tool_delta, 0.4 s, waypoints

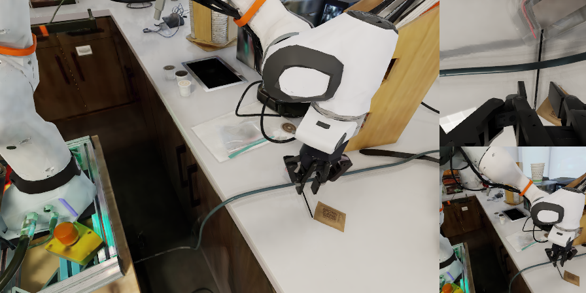R 193 441 348, -2 100 -2, 100 2 7, 30. Camera 483, 0 67 74, 100 0 0

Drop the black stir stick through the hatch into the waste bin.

R504504526498504501501
